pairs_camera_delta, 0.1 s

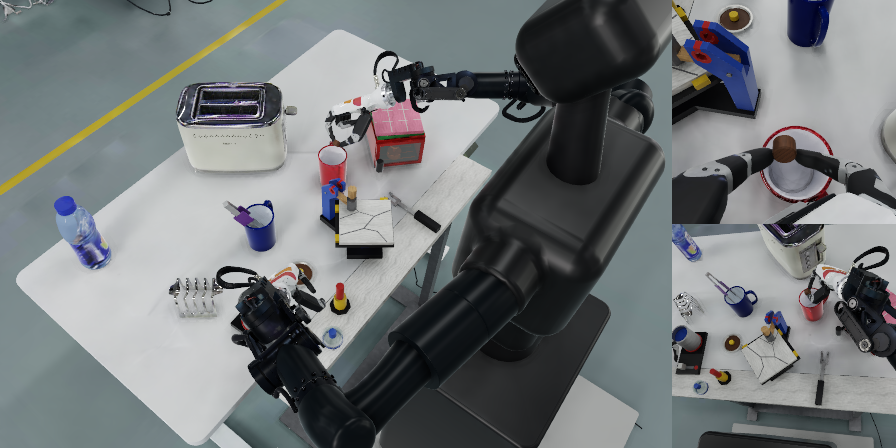R 3 -193 1369, -41 87 27, -82 -48 32, 15, tips -16 115 202, -18 153 207, -23 117 143, -43 121 142, -62 127 142. L -40 137 1096, 67 40 63, -36 -56 74, 30, tips 1 120 183, 6 176 185, 14 135 130, 34 139 128, 53 146 128. Camera 1135, 0 -59 -81

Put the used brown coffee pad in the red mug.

R: position x=-5 y=+3 z=+10 rotation rx=-0.8 ry=+0.7 rz=+0.6 grip=-15 thumb thumb_x=+0 thumb_y=+0 thumb_z=+0 | L: rotation rx=+0.1 ry=+0.1 rz=+0.0 grip=+6 thumb thumb_x=+0 thumb_y=+0 thumb_z=+0 index index_x=+0 index_y=+0 index_z=+0 little little_x=+0 little_y=+0 little_z=+0
